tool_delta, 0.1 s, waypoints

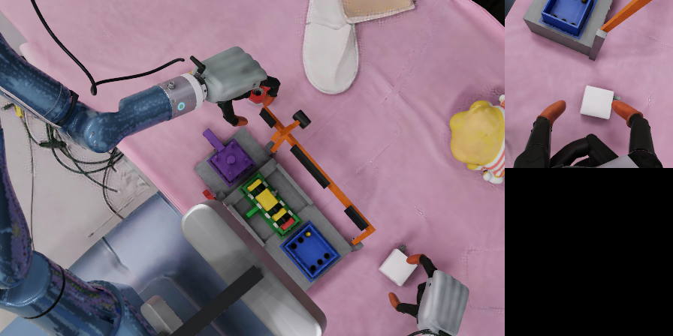R 273 1298 -6, -34 89 29, 46 -12 88, 60, tips 29 91 127, 23 142 141, 4 69 73, -14 77 68, -33 79 67. L 4 1164 276, 31 88 -37, 76 1 65, 38, tips -17 91 122, -3 124 150, 7 71 81, 25 77 72, 45 80 77. Camera 1374, 0 99 15, 100 0 0

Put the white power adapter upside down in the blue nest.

R493503506501502507506t500501499i500500500r500500500 L500500500500500500507t500501499i500499500l500500500
